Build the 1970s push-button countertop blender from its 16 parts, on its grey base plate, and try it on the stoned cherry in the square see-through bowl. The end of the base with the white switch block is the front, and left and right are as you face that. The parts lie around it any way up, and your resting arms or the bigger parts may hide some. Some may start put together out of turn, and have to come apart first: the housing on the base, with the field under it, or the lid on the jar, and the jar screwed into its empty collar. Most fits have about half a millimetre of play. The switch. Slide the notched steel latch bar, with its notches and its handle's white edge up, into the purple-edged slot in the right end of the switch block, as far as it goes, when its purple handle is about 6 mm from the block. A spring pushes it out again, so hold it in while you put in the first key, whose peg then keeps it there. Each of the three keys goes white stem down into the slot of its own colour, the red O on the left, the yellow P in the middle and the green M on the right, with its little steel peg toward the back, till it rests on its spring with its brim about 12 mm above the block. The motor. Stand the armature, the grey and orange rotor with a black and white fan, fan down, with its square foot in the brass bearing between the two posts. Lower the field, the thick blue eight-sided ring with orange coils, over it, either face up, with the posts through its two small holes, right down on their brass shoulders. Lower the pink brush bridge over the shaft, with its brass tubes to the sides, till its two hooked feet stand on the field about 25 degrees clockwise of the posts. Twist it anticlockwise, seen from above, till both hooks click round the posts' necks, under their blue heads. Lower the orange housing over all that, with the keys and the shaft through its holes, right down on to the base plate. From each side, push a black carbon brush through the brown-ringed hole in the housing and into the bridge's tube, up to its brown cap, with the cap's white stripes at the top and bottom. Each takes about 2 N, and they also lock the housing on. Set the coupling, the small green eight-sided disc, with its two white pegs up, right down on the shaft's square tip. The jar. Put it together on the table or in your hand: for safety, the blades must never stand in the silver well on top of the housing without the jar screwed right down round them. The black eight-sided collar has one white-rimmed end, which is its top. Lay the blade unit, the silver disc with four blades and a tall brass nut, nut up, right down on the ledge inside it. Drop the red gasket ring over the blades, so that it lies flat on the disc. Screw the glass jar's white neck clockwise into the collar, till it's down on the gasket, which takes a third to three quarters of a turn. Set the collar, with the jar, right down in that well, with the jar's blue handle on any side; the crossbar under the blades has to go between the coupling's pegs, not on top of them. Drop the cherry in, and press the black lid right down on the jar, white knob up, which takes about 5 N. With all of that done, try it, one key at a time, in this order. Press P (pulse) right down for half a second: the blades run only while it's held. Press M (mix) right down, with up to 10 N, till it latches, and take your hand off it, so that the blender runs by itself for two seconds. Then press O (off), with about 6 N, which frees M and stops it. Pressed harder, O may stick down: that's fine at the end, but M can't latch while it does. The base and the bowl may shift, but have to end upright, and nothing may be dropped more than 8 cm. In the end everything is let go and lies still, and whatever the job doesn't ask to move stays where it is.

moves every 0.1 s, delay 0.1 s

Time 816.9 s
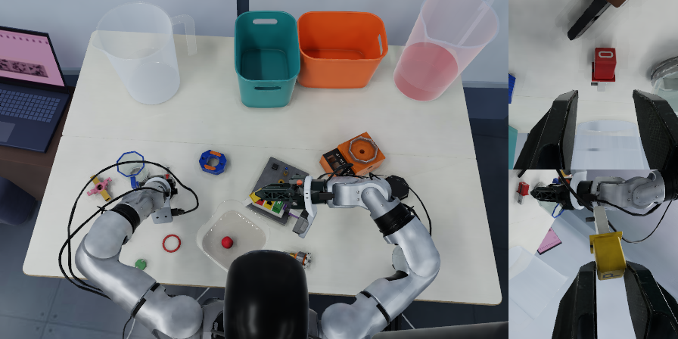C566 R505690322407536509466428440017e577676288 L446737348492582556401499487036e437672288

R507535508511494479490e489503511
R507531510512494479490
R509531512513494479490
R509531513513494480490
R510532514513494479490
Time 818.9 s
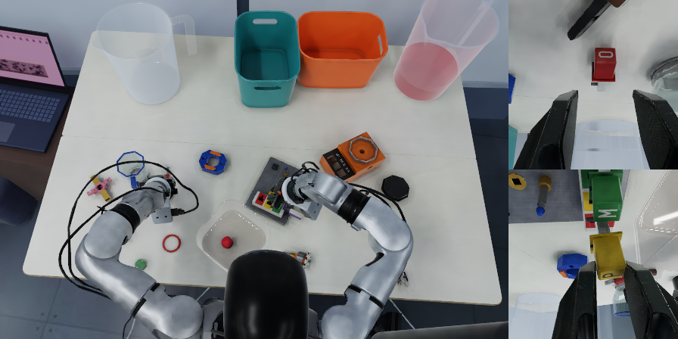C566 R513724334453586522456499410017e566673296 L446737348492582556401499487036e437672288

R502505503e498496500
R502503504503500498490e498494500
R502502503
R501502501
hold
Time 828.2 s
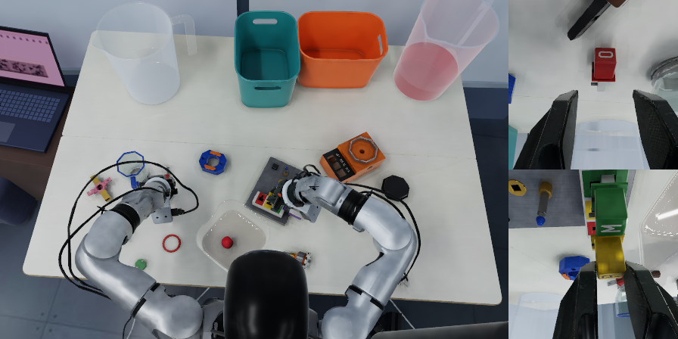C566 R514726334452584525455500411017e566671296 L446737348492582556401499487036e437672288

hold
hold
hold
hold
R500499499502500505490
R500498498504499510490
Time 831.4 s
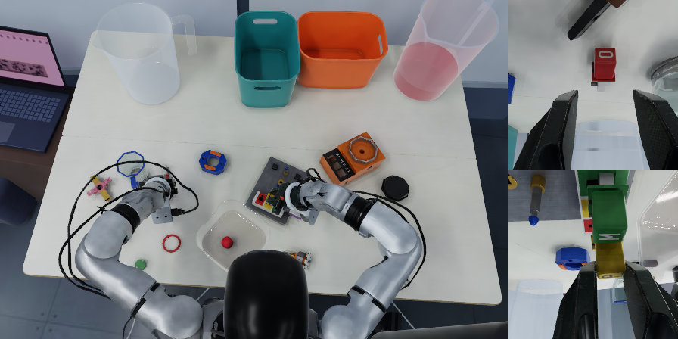C566 R513727334444578528456500410017e569674294 L446737348492582556401499487036e437672288

R502506500
R502509501
R502510500
R502508500
R502507500
R502508500
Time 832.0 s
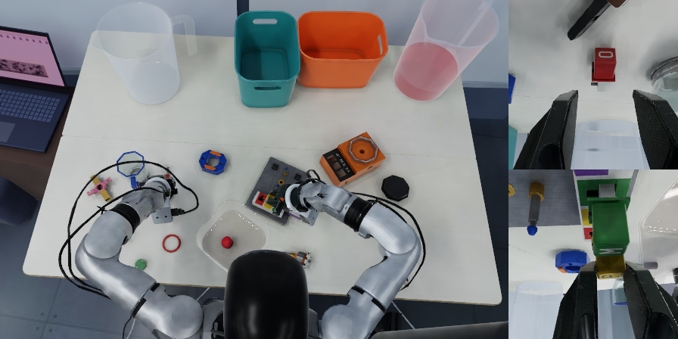C566 R513729334443577527456499410017e570675294 L446737348492582556401499487036e437672288

R502507500e497497502
R502506500e497496502
R501505499
R502504499498502499490
R502504500
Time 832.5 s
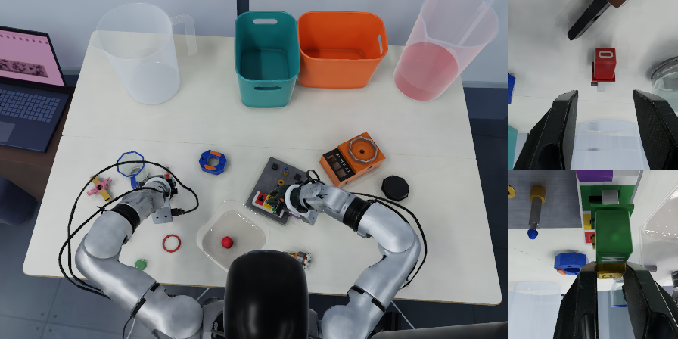C566 R513730334443578528457501409016e569674294 L446737348492582556401499487036e437672288

R501503500
R501502499
hold
hold
L499508504500501500500
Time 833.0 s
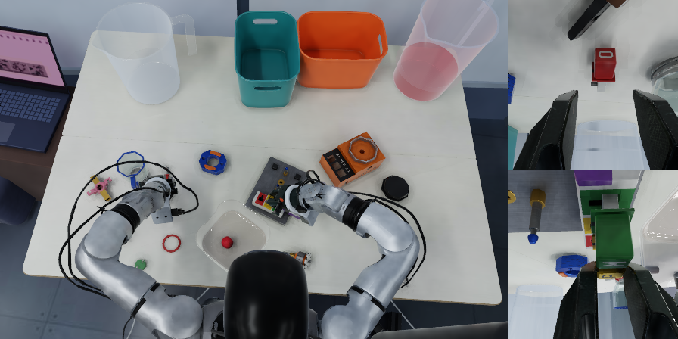C566 R513731335444578528456500410016e569674295 L446737348492582556401499487036e437673288

L498514508500502500500
L496514510
L495511509501501501500
L496510507
L496509506
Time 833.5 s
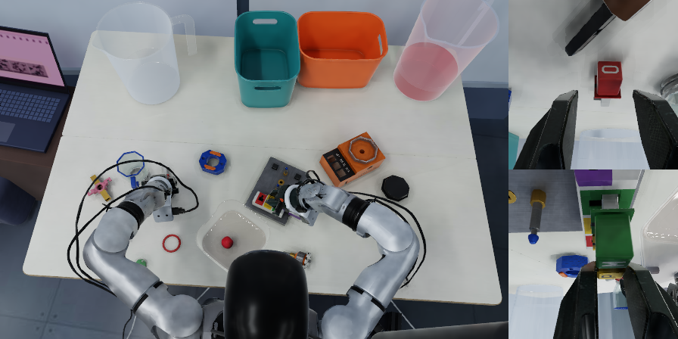C566 R513731335444578528456500410016e569674295 L447742350494583556401500489036e439675291

L496506504
L497505503
L498506503
L498507503
L498506504
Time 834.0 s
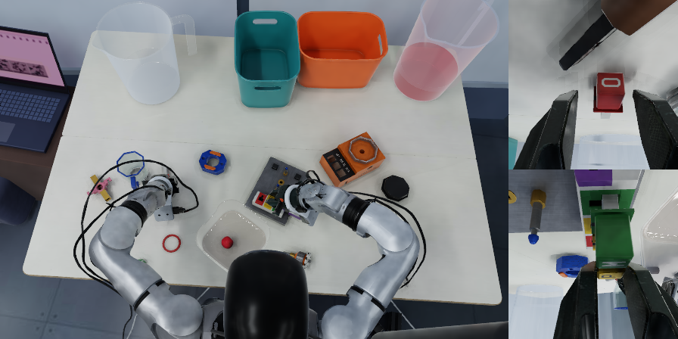C566 R513731335444578528456500410016e569674295 L446746352494582556401500489036e440678292

L497506504
L498504502
L497502501
L498500500500501500469
L498500500500501500469
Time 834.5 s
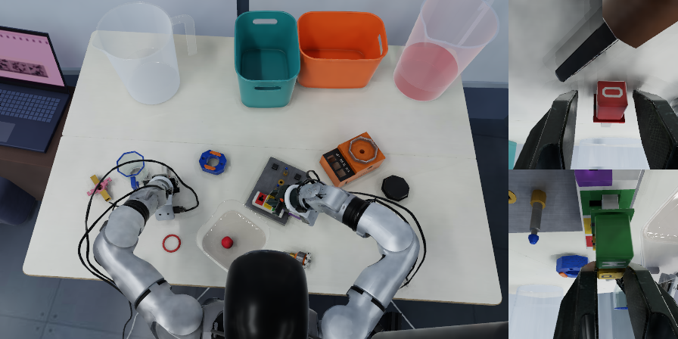C566 R513731335444578528456500410016e569674295 L446747353494582557401500489030e441679293

L498501500500501501481
L498501499500500501489
L498501499499500501489
L499501499499500501489
hold
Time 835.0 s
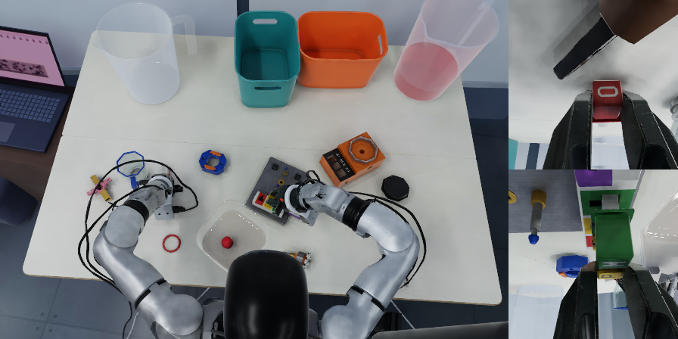C566 R513731335444578528456500410016e569674295 L446747353494582557401500490017e441679293

hold
hold
hold
R500500500500500500514 L501489500
R500500500500500500510 L501477500
R498498501501500501506 L508473497496496495490
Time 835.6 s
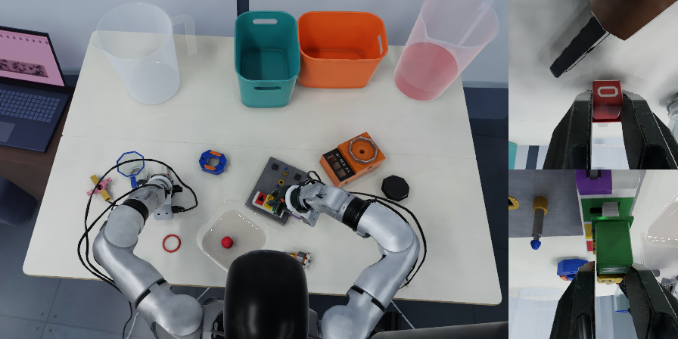C566 R515732334446580527455500411022e569674294 L446745353494583556400499490017e441678293

R491493503503499504500 L515478493492491490490
R498480500502499503500 L521486491490489487490
R506468497 L521489492490489486490
R510467494 L516492494492490488490
R507470487497496506500 L519490495492489487490
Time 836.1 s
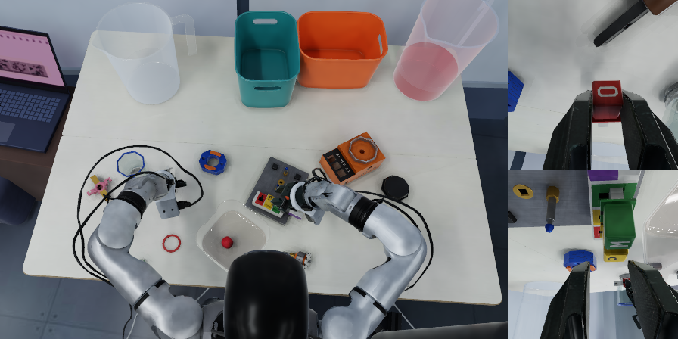C566 R517725334446579529454501411025e571671292 L450739349497590543403507478017e442673293

R506470483495493512500 L523489494490488486490
R505466479495492515500 L526487494489488484490
R503463477497490516500 L526487494489488484490
R501473482498492511500 L519489497493491488490
R497475480499491511505 L521487496493491487490
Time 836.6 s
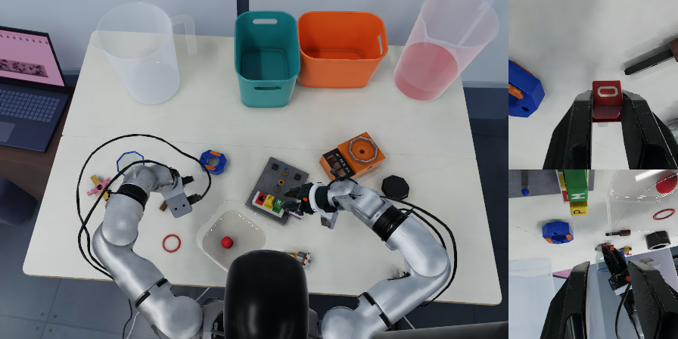C566 R520712326431569519462488408025e578667284 L458736344506596526410517460017e443672294

R494473476499489511505 L524484495492490485490
R496478482500492509500 L521486498494492488490
R487485482499490508500 L523484497493492487490
R480489481499488509500 L525482495491490485490
R484492486499491507500 L531477493489489482490
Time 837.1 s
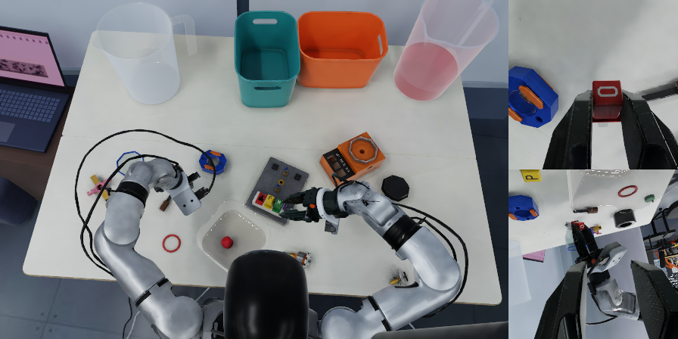C566 R518703318420560509477483404030e581666279 L465733340518598513419522446017e444672295

R491496493500495504500 L532474493488489481490
R497498498 L533471493488489480490
R498499498 L533470493488490480490
R498500498 L533468492488491480490
L532466492487491479490
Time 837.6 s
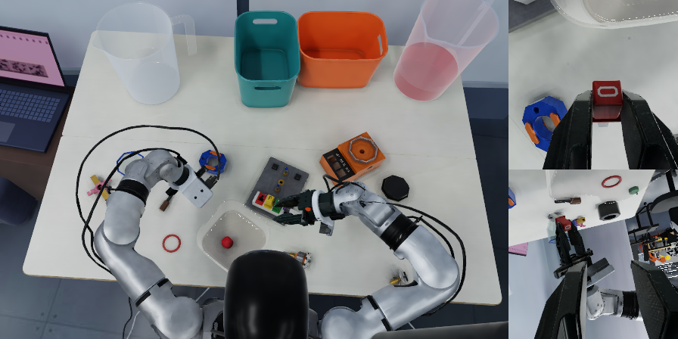C566 R515702316417556504483483403030e580666280 L476724335539592497434526430017e444671295

L531466491486492479490
L529465491486492479490
L528466492486493479490
L527466492486493479490
L526468492486493479490
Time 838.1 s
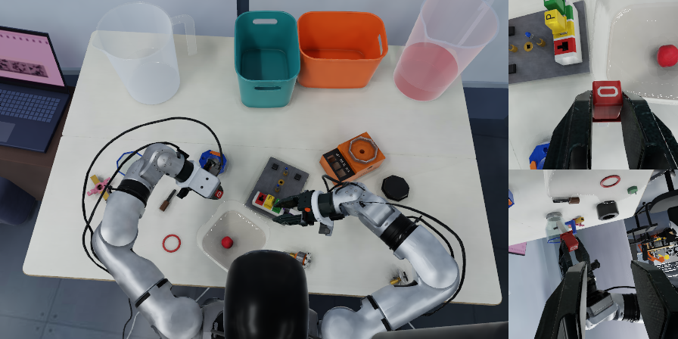C566 R515702316417556504484482403030e580666280 L487712330562576483449523417017e444670294

L525471490485494480490
L522474490485493480490
L520475491484493480490
L519477491485493480490
L519478492485493479490
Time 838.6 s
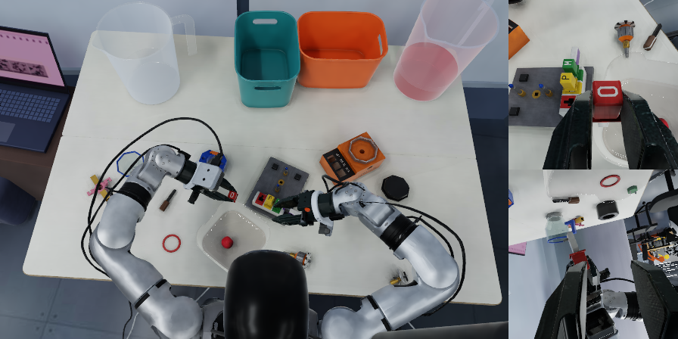C566 R514702316417556504484482403030e580666280 L496703325582550474464512408017e442671293

L518481492485493480490
L517482493485493480490
L516483493485493480490
L515485493486493480490
L510487496491495486490e495510495
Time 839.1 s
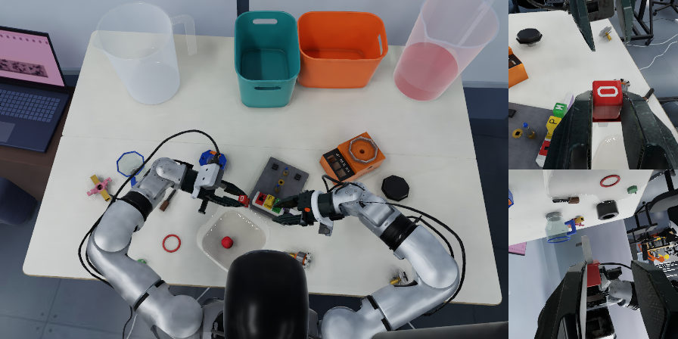C566 R514702316417556504484482403030e580666280 L501700321594525475474498403017e441674292

L509488496492496487490e495511495
L508488497493496487490
L509488496492496487490
L509488496493495487490
L509490496493496488490
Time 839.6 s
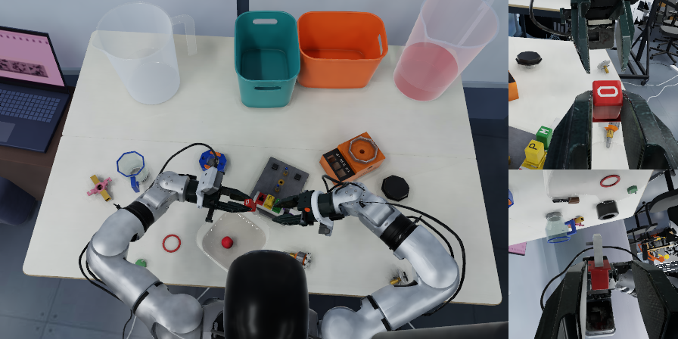C566 R514702316417556504484482403030e580666280 L505698319598504480480486403017e439679290

L508491496493496488490
L507491498495497490490
L505491498497498493490
L503492499499499496490
L502493500
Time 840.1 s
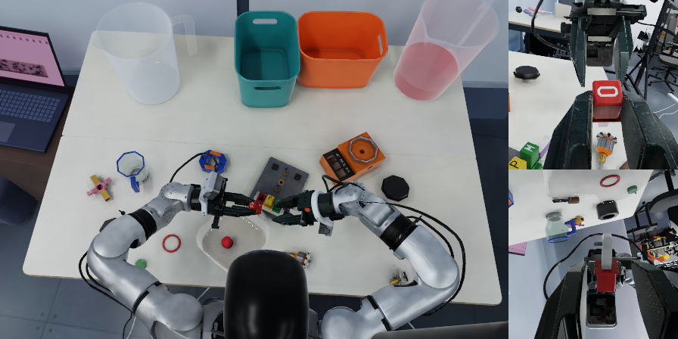C566 R514702316417556504484482403030e580666280 L507698318598493484483481403017e438682290

L500493501
L500494501
L500494501
L501495500
L501497500
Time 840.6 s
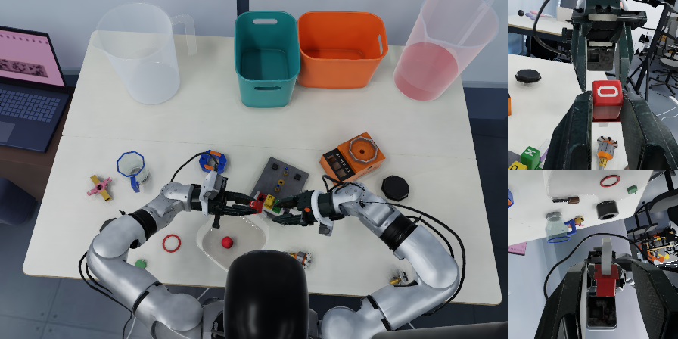C566 R514702316417556504484482403030e580666280 L507697318598492485483481403016e438682290

hold
hold
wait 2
R494503502499500500500
R489506503
R488507504498500500500
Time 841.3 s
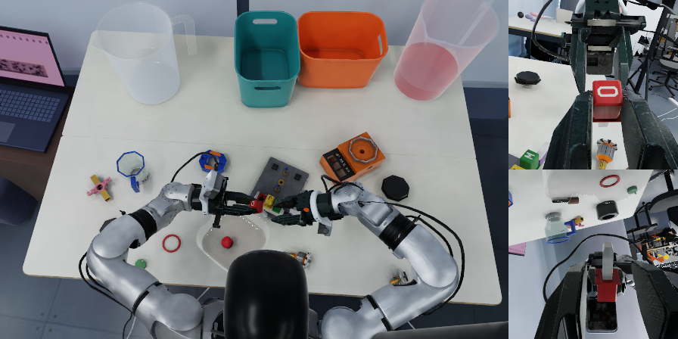C566 R513702316417556503484482403030e580666281 L507696318598491485483481403016e438682290

R493504504
R494504503
R495504502
R494505501
R496504501
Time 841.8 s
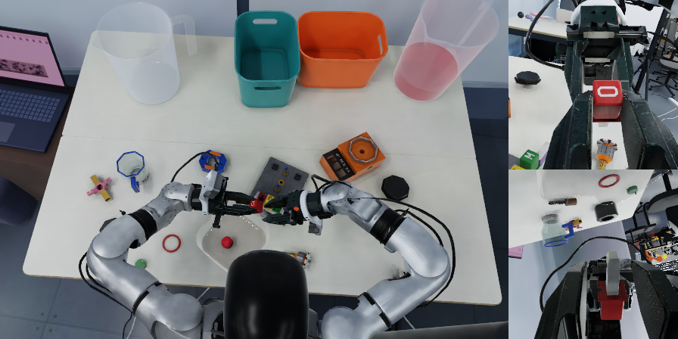C566 R509705316417556502485481403030e578667284 L507696318598491485483481403016e438682290

R495504501
R495504500
R496503500
hold
R500501500500500500470
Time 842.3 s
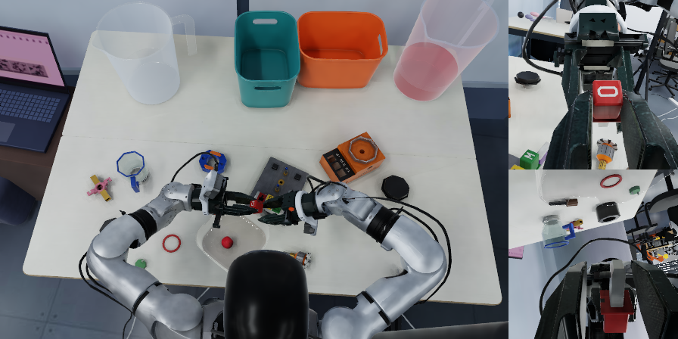C566 R507706317417556502484481403030e577668286 L507696318598491485483481403016e438682290

R501501500500500500470
R501501500500500500484
R501501500500500500486
R501501500500500500486
R501500500500500500486
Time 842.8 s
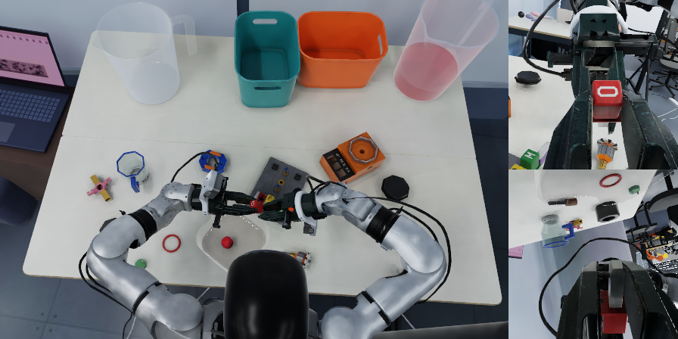C566 R507706317417555502484481403014e577668286 L507696318598491485484481403016e438682289

hold
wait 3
L500500499500500500514
L500500500500500500511
L500500500500500500508
hold
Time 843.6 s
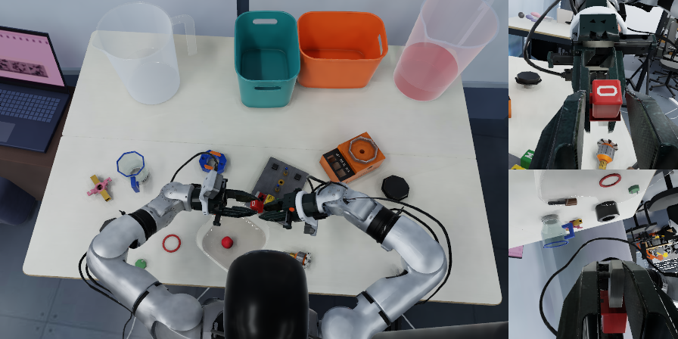C566 R507706317417555502484480403014e577668286 L507696318598491485483481403026e438681289

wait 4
L489501501
L478502502
L473499506502499505500
L474495507504499510500
L480493506503499516500
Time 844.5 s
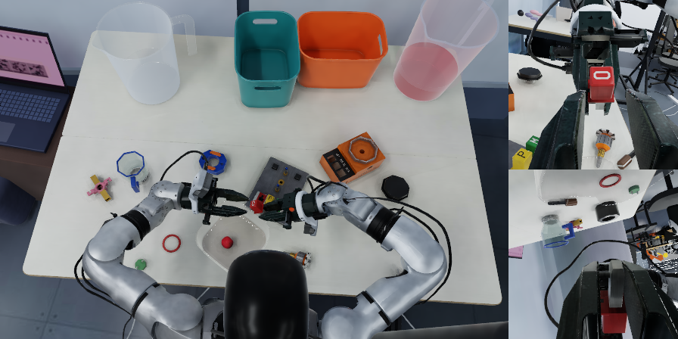C566 R507706317417555502484480403014e577668286 L500695319599496485484482403026e436679287

L484495505501500520500
L491497502499502522500
L495501501498503523500
L498503501498503523505e503489502
L499503501498502523505e505490504
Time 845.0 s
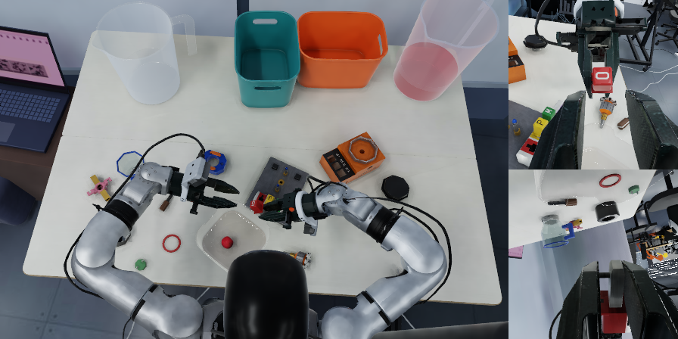C566 R507706317417555502484480403014e577668286 L496692320596523481485482403027e436671286

L502500502500503523500
L504498502501504523500
L504500502500504521500
L503501503500503520500
L501503503500502515500
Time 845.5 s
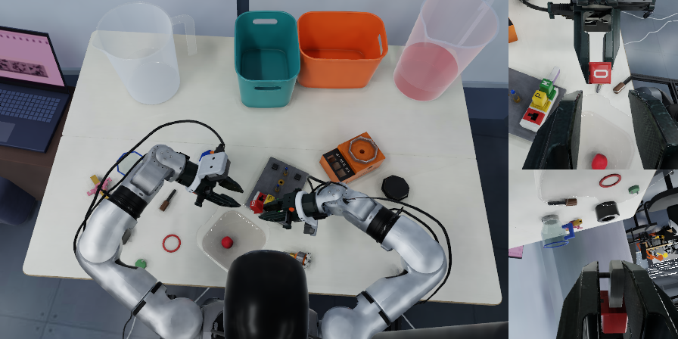C566 R507706317417555502484480403014e577668286 L499691320582552476484480403030e440665289

L501503504501501514500
L502502503501502514500
L504501503502502515500
L501502504501500510500
L498503504500499505500
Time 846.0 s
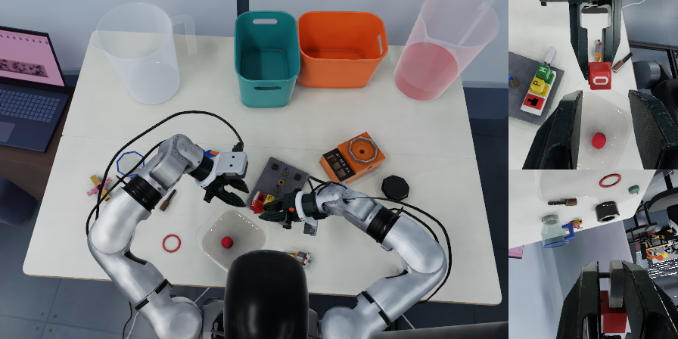C566 R507706317417555502484480403014e577668286 L501690320568568473483479404030e446660293

L498502504
L498501503
L499501503
L499501503
L499501503
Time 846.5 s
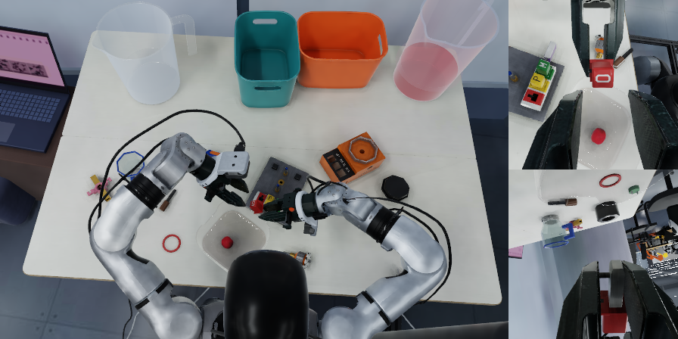C566 R507706317417555502484480403014e577668286 L501691320567569473483478404030e447660293

hold
hold
hold
hold
L505505497
L509508496501500500500
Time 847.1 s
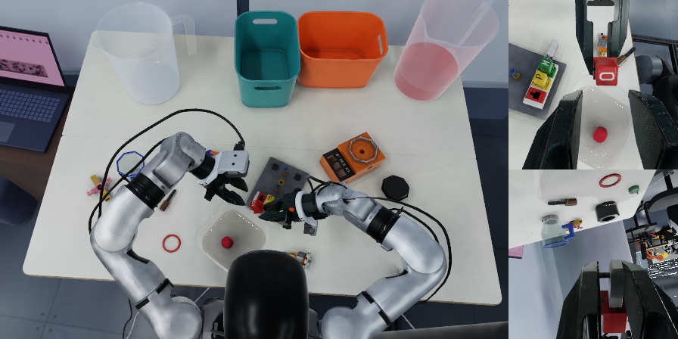C566 R507706317417555502484480403014e577668286 L501691321566570474484479404030e447660293

L511510494
L510508494
L509506495
L508505496
L508506496
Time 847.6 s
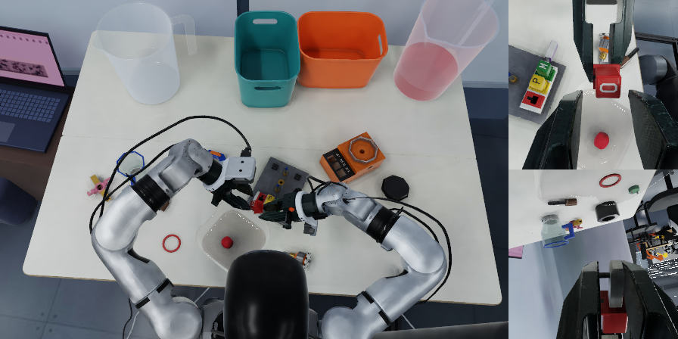C566 R507706317417555502484480403014e577668286 L504695319565571475485480403030e447660294

L506505496
L506504496
L507504496
L506503497
L504501497
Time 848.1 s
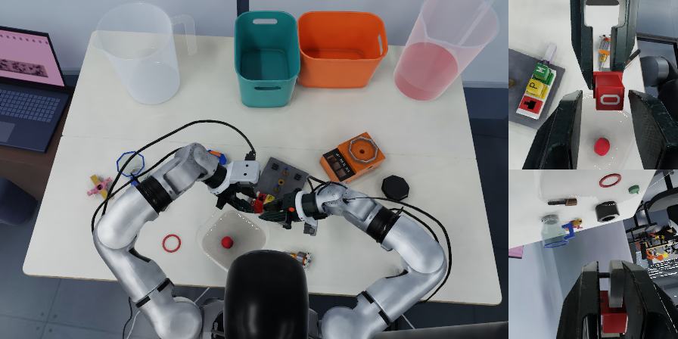C566 R507706317417555502484480403014e577668286 L506697318565571475484480403030e448661294

L502500498500500499474
L502500498500500499474
L501500498500500499487
L501499499500500499489
L501499499500500499489
